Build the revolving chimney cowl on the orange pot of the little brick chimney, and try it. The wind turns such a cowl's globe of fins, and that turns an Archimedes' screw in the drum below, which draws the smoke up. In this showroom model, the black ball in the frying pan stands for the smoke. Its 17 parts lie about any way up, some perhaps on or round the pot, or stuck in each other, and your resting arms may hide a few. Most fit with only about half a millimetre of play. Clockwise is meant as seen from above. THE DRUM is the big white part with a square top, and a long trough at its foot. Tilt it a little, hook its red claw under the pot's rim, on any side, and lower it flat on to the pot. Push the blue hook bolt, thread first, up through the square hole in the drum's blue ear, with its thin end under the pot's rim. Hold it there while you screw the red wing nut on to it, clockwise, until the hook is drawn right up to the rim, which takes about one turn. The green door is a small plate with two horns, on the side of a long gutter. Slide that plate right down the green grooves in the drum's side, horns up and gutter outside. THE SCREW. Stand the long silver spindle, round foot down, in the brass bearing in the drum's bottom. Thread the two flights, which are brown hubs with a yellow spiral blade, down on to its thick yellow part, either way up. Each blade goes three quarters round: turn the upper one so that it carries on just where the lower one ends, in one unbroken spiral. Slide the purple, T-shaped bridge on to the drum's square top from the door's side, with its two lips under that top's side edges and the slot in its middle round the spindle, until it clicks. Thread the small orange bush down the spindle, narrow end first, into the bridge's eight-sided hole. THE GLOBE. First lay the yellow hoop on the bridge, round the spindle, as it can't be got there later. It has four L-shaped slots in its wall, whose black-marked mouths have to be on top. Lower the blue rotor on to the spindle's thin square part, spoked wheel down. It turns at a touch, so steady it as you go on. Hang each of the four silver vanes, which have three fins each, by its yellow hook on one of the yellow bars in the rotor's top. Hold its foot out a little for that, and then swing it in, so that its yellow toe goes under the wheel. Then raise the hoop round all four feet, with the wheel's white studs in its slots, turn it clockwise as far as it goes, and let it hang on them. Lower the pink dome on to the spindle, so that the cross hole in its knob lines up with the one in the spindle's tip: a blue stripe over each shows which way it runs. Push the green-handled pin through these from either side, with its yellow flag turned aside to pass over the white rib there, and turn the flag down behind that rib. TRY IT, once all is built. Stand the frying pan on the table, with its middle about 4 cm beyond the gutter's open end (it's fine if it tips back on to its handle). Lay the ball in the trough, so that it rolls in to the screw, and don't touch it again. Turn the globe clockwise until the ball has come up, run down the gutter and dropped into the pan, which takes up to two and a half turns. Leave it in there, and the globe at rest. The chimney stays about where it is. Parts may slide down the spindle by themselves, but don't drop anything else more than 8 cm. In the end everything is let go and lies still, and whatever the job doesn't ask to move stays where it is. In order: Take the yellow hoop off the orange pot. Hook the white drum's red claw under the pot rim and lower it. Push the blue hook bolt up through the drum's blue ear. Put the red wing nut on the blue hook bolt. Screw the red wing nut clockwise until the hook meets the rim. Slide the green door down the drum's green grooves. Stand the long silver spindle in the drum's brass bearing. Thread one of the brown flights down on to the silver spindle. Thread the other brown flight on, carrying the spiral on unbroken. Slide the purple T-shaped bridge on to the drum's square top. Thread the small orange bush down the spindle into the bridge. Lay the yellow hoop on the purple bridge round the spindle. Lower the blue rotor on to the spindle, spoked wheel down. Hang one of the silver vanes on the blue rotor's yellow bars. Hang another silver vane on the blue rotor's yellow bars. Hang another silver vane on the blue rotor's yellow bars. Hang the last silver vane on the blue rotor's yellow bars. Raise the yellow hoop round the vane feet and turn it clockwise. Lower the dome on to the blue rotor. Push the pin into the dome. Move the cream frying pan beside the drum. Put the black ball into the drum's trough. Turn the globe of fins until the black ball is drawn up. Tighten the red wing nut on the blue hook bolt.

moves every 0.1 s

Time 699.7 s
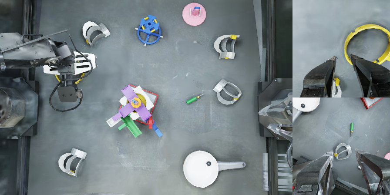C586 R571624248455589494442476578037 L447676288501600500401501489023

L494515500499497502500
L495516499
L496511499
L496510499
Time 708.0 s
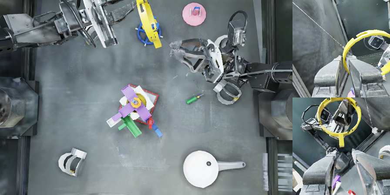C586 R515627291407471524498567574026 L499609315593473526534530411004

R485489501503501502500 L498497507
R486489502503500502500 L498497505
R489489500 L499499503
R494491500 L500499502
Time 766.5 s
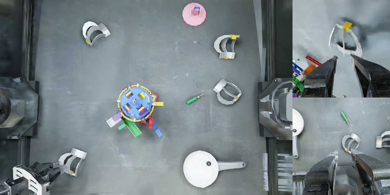C586 R571626255457590502500498600022 L436669209555582513417553516021

L504515506
L505515507501498502500
L503511506
L502510506
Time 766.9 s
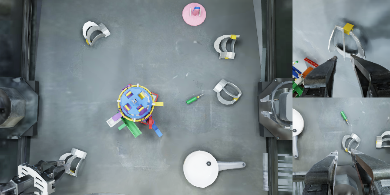C586 R571626255457590502500498600022 L439673210555583512417553516021

L501511506
L502512506
L502512506
L502511506
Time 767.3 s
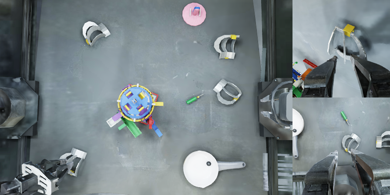C586 R571626255457590502500498600022 L440675210555583512417553516021

L500509506
L499507505
L498506506502498501479
L498505505502498501479
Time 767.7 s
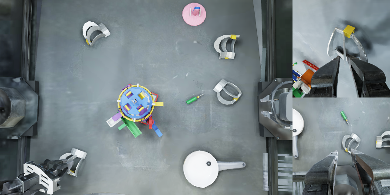C586 R571626255457590502500498600022 L440676210555583512417553516006

L497505505502498501491
L497505505
L497505505
L497505504
L497505504
L498505504
L497505504
L497505505
L497505505
L497505505
L497505505
L497505504
L497505505
L497505504
L497505505
L497505504
L497505504
L497505505
L497505504
L497504504
L497505505
L497505504
L497505505
L497505505
L497505504
L497505504
L497505504
L497505504
L497505504
L500492503500496501499
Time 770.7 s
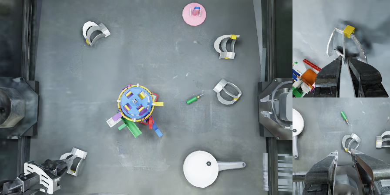C586 R571626255457590502500498600022 L440676211555582513417553516002

L504481502499494499499
L509471502497490497499
L514466501495486495499
L519464504494480493499
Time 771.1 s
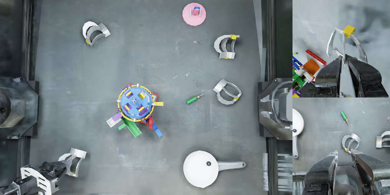C586 R571626255457590502500498600022 L443667212556581518418557505002

L522464506493476491499
L524463509491472488499
L525463511490471487499
L525462513490470486499
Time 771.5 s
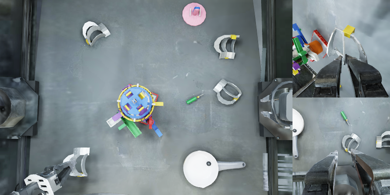C586 R571626255457590502500498600022 L451655216559575530430566473002

L524460514490470485499
L522461516490469484499
L520461517490470484499
L518460518490470484499
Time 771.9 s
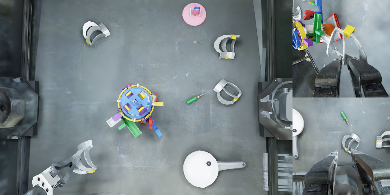C586 R571626255457590502500498600022 L458643222558568544458572445002

L516460519491470484499
L513461520491469483499
L511462522492470483499
L510462522492470482499
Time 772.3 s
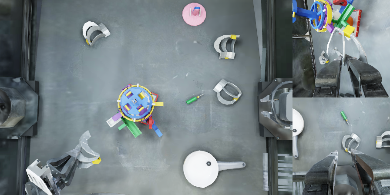C586 R571626255457590502500498600022 L461631229552563558496570428002

L509463523492470482499
L508465522493470482499
L509468522494470482499
L513474520494471482499
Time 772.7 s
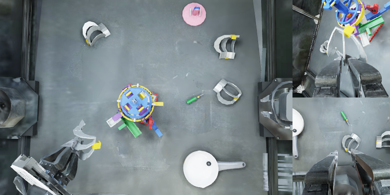C586 R571626255457590502500498600022 L464620237542558570537559429002

L518479519495471481499
L525486518496471481499
L530492518496471481499
L532498519497474481499
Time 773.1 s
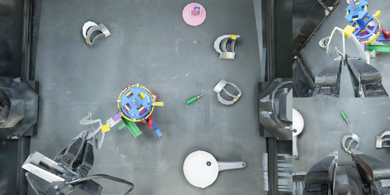C586 R571626255457590502500498600022 L471616242530555578568545442002

L532502520498475482499
L528508518500480486499
L524509515500484488499
L516512511500489492499
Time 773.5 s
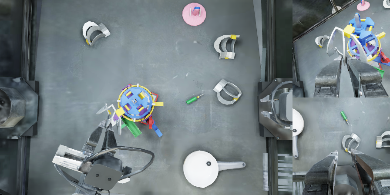C586 R571626255457590502500498600022 L481620248517551584589529464002

L510513508500492494499
L506508505500496497499
L504502503
L502499501
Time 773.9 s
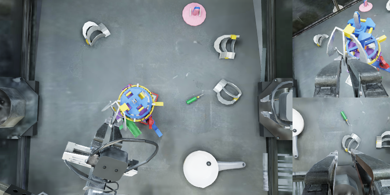C586 R571626255457590502500498600022 L482623250515551585591526468002

L502498501
L501497501
L502498500
L501497501
L502497501
L501497501
L501497501
L501497501
L501497500
L501497501
L501497501
L501497501
L501497501
L501497501
L501497501
L501497501
L501497501
L501498501
hold
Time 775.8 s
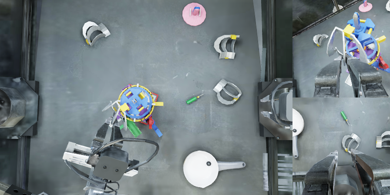C586 R571626255457590502500498600022 L483623250515551585591526468002

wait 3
L501501499500501499499
L502503499501502498499
L502505498501500498499
L501506498500498500499
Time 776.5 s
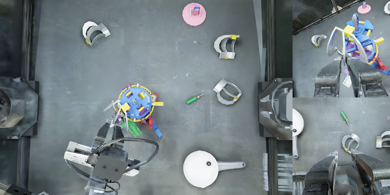C586 R571626255457590502500498600022 L484623250516550585592523469002

L500506499
L500504498
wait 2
L500502499
L500502499
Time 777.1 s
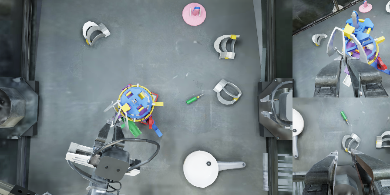C586 R571626255457590502500498600022 L484624249515550585592524470002

L500502499
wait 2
L499502500
L499505500
L499506500501501501499
L499507500
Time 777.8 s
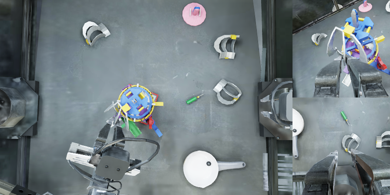C586 R571626255457590502500498600022 L484625249515550585592524470002

L499507500
L498507500
L499505499501499501499
L500502499500497500499
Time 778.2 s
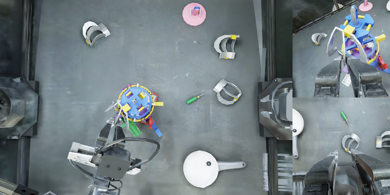C586 R571626255457590502500498600022 L484627249514550585592524471002

L501501498500496500499
L502500498500495500499
L502500498500495500499
L502500499500494500499
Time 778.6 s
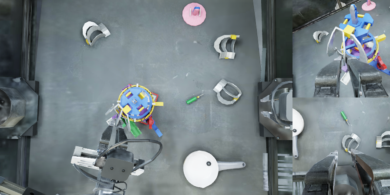C586 R571626255457590502500498600022 L484627248509550586594524476002

L502499499498496499499
L502498500497498497499
L501498500497498497499
L501498499497499496499
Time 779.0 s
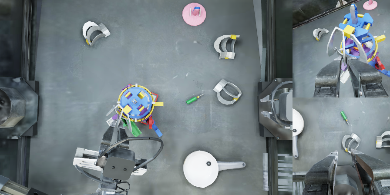C586 R571626255457590502500498600022 L485627248507552585595522478002

L501498500496499496499
L501498500496499496499
L501497500496499496499
L501495500495499496499
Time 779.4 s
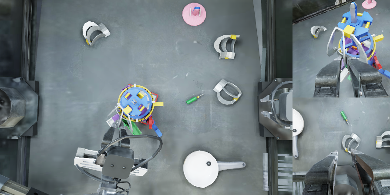C586 R571626255457590502500498600022 L485628247508554584596518479002

L500497500495499496499
L499498501496499496499
L499499501495500496499
L499499500495500496499
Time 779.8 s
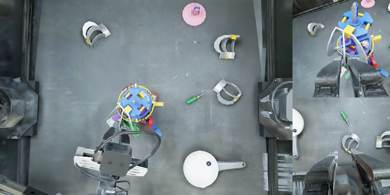C586 R571626255457590502500498600022 L486628247510557581597513479002

L498500501495500497499
L499500500496500497499
L498501501497499498499
L499502500498498499499
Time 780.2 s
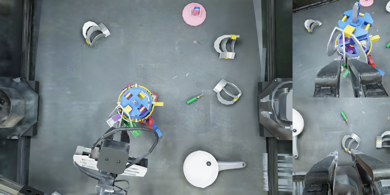C586 R571626255457590502500498600022 L486628247511560579598509480002

L499502500499498500499
L499502501500497501499
L500503501
L500503501501500500499
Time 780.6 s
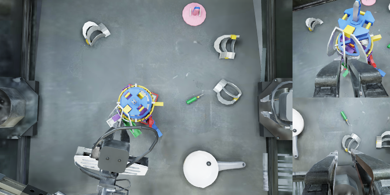C586 R571626255457590502500498600022 L486629246509560579598509482002

L500504500
L500504500502501499499
L499505501504501498499
L499505501506501497499
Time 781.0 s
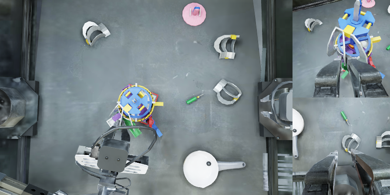C586 R571626255457590502500498600022 L486629247510559580598507483002

L500505502507502496499
L500505501507503495499
L500505500507503495499
L499504501507502496499
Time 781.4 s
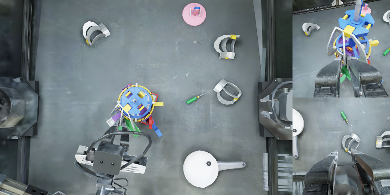C586 R571626255457590502500498600022 L487630248515551585599500483002

L499503501505502498499
L499503501503502500499
L499502501
L499502501
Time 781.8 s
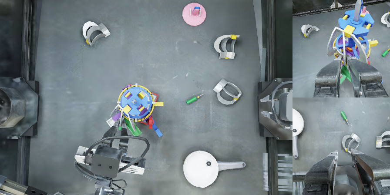C586 R571626255457590502500498600022 L487631248517549586598499481002

L499503501
L499502501
L499502501
L499502500
hold
L499502501
L499502500
L499502500
L500502500
L499502501
hold
L499502501
L500502501
L500502501
hold
hold
L499502501
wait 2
L499502501
L499501501
L499501501500500500514
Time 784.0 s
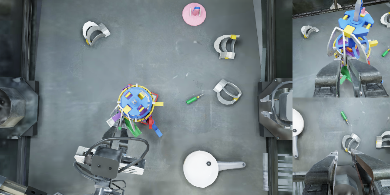C586 R571626255457590502500498600022 L487631248517548586598500481003

L499501501500500500513
L499501501500500500510
hold
hold
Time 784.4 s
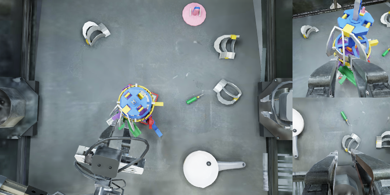C586 R571626255457590502500498600022 L487631248517548586598500480014

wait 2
R498502501504494498500 L498494492
R497504501507488496500 L497488483499500501500
R497508501509482493500 L495482479497501501500
R496509502510479492500 L492480475497503503500
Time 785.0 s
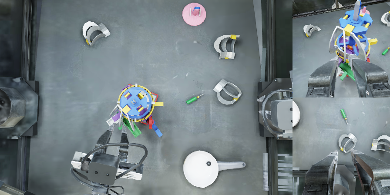C586 R570628256462593504484490598022 L485628244516549586598501481014

R495509503511476490500 L487481481494506506500
R495510502512475490500 L482482486491508509500
R496511502512473489500 L476482495487511512500
R496511501511472488500 L470485502484513515500
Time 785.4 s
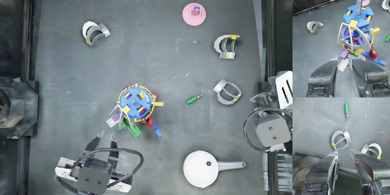C586 R569632257472596506456481588022 L480624241517558580596510473014

R496511502510472488500 L465489505482517516500
R496511502510472488500 L462494507480519517500
R496511502509472488500 L460496506479521515500
R496511501509472488500 L460499504479523513500
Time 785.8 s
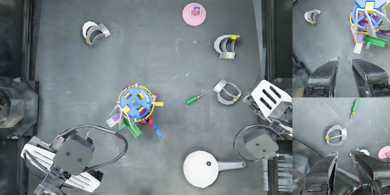C586 R568638258486598512423482561022 L465622243519580557580521444014

R496510501508471487500 L459500499479525510500
R496510501507471487500 L458502496479526508500
R497510501506471487500 L459504494480526505500
R497510501506472487500 L460505492481526502500
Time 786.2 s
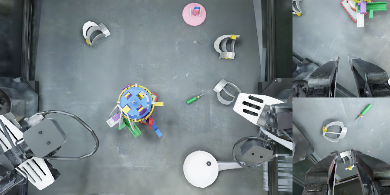C586 R567642259498599517404493528022 L450622242525592529555510417014

R497510501506471486500 L463506488482526499500
R497510501505471486500 L465506487483526498500
R497510500504471486500 L470507486485524496500
R498510501504472485500 L474507486487521495500
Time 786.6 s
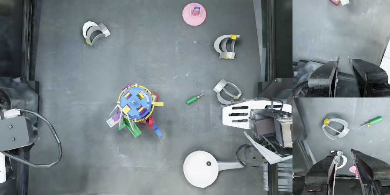C586 R566647259509597524401511492022 L437623239534594501527491404014

R498509501503472485500 L480506486489518495500
R498509501503471484500 L483505487490515495500
R499509500502472484500 L487505489492513495500
R499509500502472484500 L489504490494511495500
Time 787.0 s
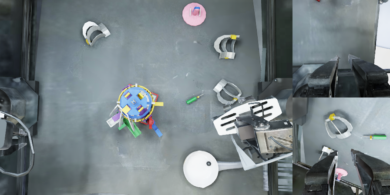C586 R565652260518593531414530459022 L431624235540590484508479402014

R499509500501473483500 L495503492496507497500
R499510501501473483500 L499502494498504500500
R501511502501476485500 L502502496
R503513503501479486500 L503502497
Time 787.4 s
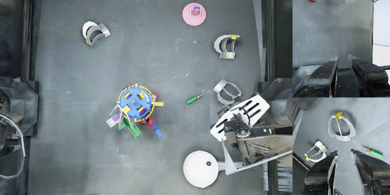C586 R565656260525589538435544438022 L429624234541589480503476403014

R504514506500484489500 L503502497
R507515508500488491500 L503502498
R510515510500492493500 L503502497
R510514510501495495500 L503502497
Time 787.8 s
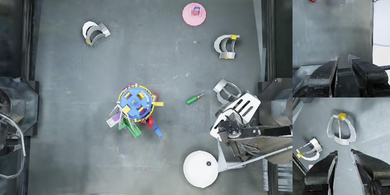C586 R565662261528587542452550428022 L429624235541589480504476403014

R509509508501498497500 L502502497
R507504506 L502502497
R506500504 L503502497
R506499504 L503501497
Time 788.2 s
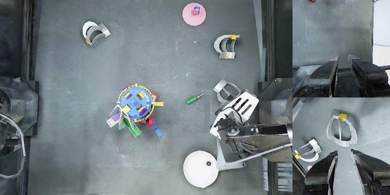C586 R565664262528586542453551428022 L429625235541589480503476403014

R507499504 L503502497
R506499504 L503502497
R506499504 L503502497
R506499503 L502502497
R506499503 L503502497
R506499504 L502501497
R505498503 L502501497
R506499504 L502502497
R506499503 L502501497
R506498504 L503501497
R506498504 L502502498
R506498504 L502502497
R506499503 L502501497
R506498503 L502501497
R506498504 L502502497
R506498503 L502501498
R506498503 L502501498
R506498504 L502501497
R506498503 L502501497
R506498503 L502501498
R506498504 L502501498
R509504507 L502501497
R512510511501499497500 L502501497
R513514513501499497500 L503501497
R513515513501499497500 L502501497
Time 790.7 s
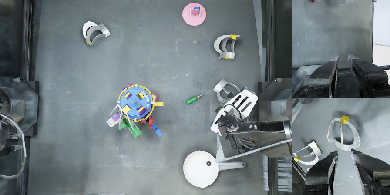C586 R567667264529586542454551428022 L429625234541589480503476403014

R511510510 L502501498
R510508509 L502501497
R510508508 L503500497
R511509509 L502501498
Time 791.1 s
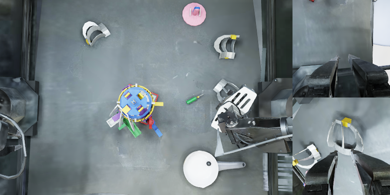C586 R569671266529586543455552427022 L429625234541589480503476403014

R509506507 L502502498
R508505506 L502501497
R508504506 L502501497
R509505507 L502501497
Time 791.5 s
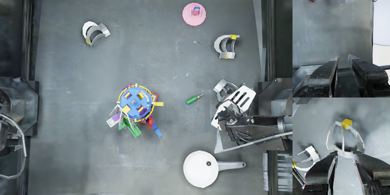C586 R569674268529586543455552427022 L429625234541589480503476403014

R509506508 L502501498
R509505507 L502500498
R508502505 L502501498
R507500504 L502501498
